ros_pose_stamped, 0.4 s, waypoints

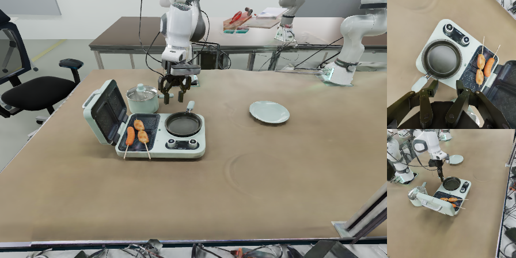R 480 -32 144, 13 -13 -98, 48 -86 18, 49. Camera 1247 35 619, -77 2 -64, 2 100 0
pose: {position: {x: 0.4801, y: -0.0318, z: 0.1441}, orientation: {x: 0.963, y: 0.254, z: 0.046, w: 0.079}}
gripper: {position: 0.0491}

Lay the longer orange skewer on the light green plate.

pose: {position: {x: 0.5365, y: -0.1815, z: 0.1384}, orientation: {x: 0.978, y: 0.210, z: -0.001, w: -0.002}}
gripper: {position: 0.0494}
